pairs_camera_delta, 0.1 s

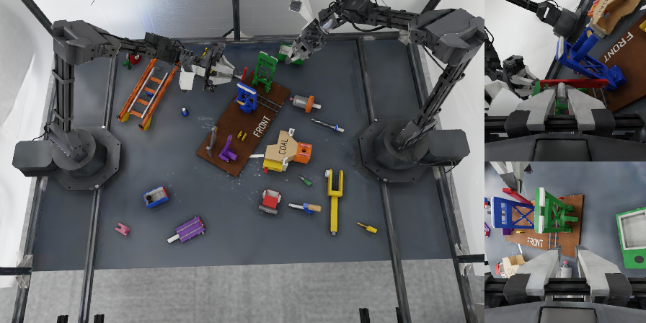R 148 -309 997, -62 44 65, 37 -57 74, 20. L -14 -261 984, 95 31 1, -24 69 68, 11. Camera 968, -1 -30 -95

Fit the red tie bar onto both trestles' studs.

R: rotation rx=+0.1 ry=+0.0 rz=+0.0 grip=-1 | L: position x=+4 y=-5 z=+5 rotation rx=-4.8 ry=-2.8 rz=+1.1 grip=-11
